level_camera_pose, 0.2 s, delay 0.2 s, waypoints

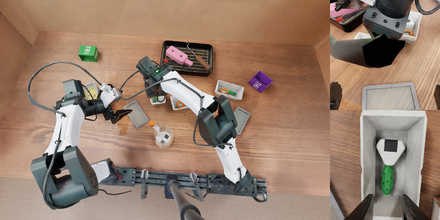R -29 775 393, -6 96 26, 97 0 22, 28. L -154 693 306, 76 50 41, 48 -1 -88, 94. Camera 858, 1 93 37, 100 -1 0
R493694348494596526597500522028 L461673327576550541548499412094

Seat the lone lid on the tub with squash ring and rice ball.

R488689340490596526595500532068 L451673339568549554562500422095
